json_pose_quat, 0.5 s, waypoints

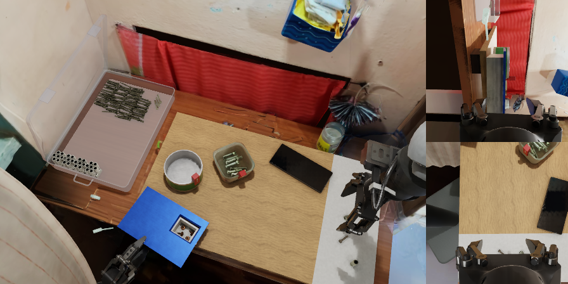R 288 -301 183, 9 15 -99, 84 -54 -1, 79. L 368 121 69, 59 -81 1, 0 1 100, 71. Camera 123 27 896, 49 -14 -86, -27 -96 0
{"right": {"position": [0.288, -0.301, 0.183], "rotation": [0.043, -0.875, -0.477, -0.074], "gripper": 0.079}, "left": {"position": [0.368, 0.121, 0.069], "rotation": [0.674, 0.669, 0.221, 0.220], "gripper": 0.071}}

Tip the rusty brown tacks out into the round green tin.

{"right": {"position": [0.288, -0.300, 0.183], "rotation": [0.043, -0.874, -0.478, -0.074], "gripper": 0.080}, "left": {"position": [0.380, 0.099, 0.050], "rotation": [0.659, 0.659, 0.258, 0.255], "gripper": 0.072}}
